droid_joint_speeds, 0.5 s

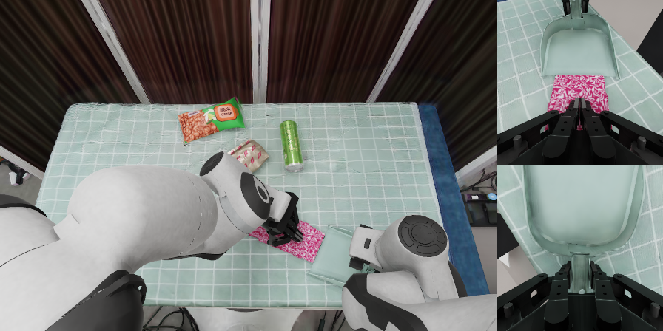R joints -10 0 -1 -164 -24 164 -109, 341 -313 42, -2 -11 -99, 97 -25 1, 22. L joints -22 27 -9 -129 -69 141 96, 402 -109 30, -21 -62 -76, -94 34 -1, 1. Camera 205 -50 869, 41 10 -90, 13 -99 -5

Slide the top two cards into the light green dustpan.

[0.00, 0.00, 0.00, 0.00, 0.00, 0.00, -0.01, 1.00, -0.07, 0.06, -0.07, 0.05, -0.07, 0.09, -0.04, 1.00]
